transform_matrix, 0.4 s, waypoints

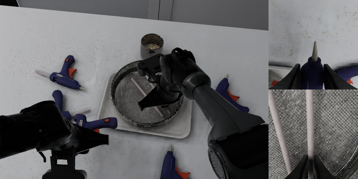R 444 -56 26, 16 4 -99, 60 -80 7, 6. L 252 133 95, 28 3 -96, -14 99 -1, 30. Camera 4 -47 718, 56 10 -82, 17 -98 0
right matrix: 0.785 0.598 0.163 0.444 0.601 -0.799 0.036 -0.056 0.152 0.070 -0.986 0.026; gripper: 0.006
left matrix: -0.951 -0.143 0.275 0.252 -0.140 0.990 0.030 0.133 -0.277 -0.010 -0.961 0.095; gripper: 0.030

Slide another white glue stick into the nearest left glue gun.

right matrix: 0.785 0.598 0.163 0.444 0.602 -0.798 0.028 -0.057 0.147 0.077 -0.986 0.029; gripper: 0.000
left matrix: -0.689 0.014 0.724 0.284 0.164 0.977 0.138 0.042 -0.705 0.214 -0.676 0.115; gripper: 0.000
